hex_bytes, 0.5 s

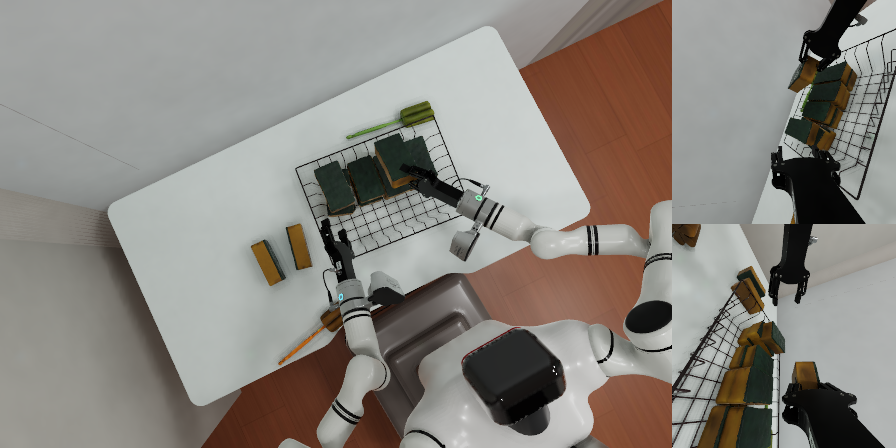R 155 1040 202, -82 29 50, -13 -94 32, 26. L -6 1051 73, -21 46 86, 54 79 -29, 61. Camera 1225, 0 100 8, 100 0 0

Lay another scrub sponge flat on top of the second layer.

800800800800800800ACF5998D27197176453CA000
